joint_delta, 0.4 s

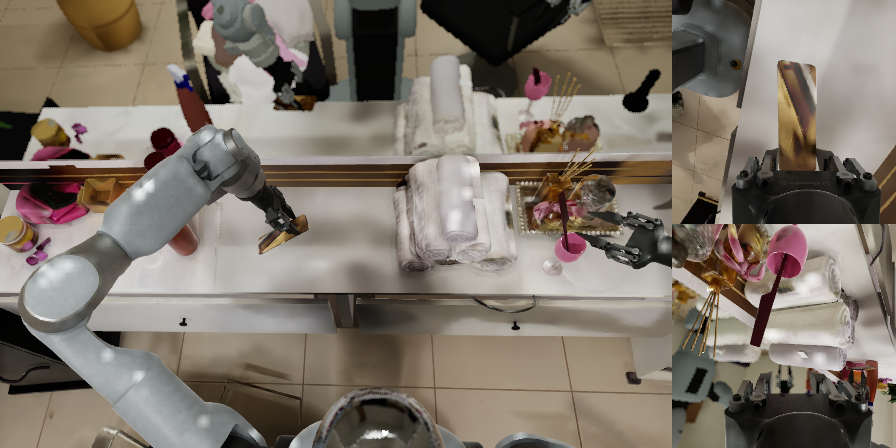R joints -124 13 108 100 -126 19 69, 432 -395 292, 58 68 -44, -81 55 -21, 44. L joints 119 45 -71 -85 114 -36 -63, 511 186 136, -3 -36 -93, 95 28 -14, 45. Camera 5 2 1155, 45 8 -89, 3 -100 -7

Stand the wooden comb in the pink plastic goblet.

R499544490585507306501508 L489455507445134390642455
